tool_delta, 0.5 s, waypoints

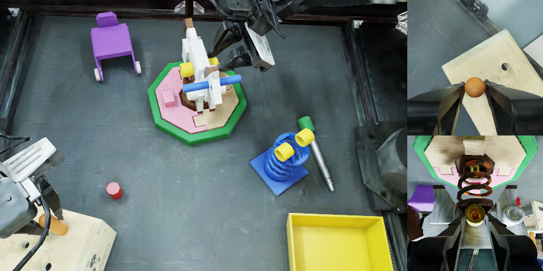R 47 552 432, -70 70 -17, 26 3 -97, 28. L -203 521 105, 36 86 -36, -71 0 -70, 19. Camera 699, 4 90 44, 100 -5 0

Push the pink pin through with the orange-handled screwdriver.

R500500500500500500472 L545493408498502481481
